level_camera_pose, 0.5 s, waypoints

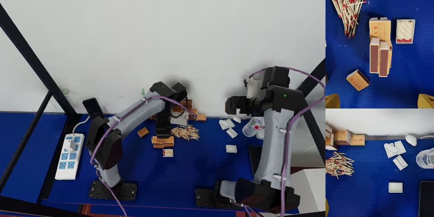R 321 563 389, 1 87 49, 100 0 -3, 93. L 23 704 376, 3 100 1, 1 1 -100, 66. Camera 881, 2 83 56, 100 -3 0
R580641347501587549600500497093 L506676344503600501501501400066

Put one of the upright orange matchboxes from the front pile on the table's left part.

L505677343500600499499499400066
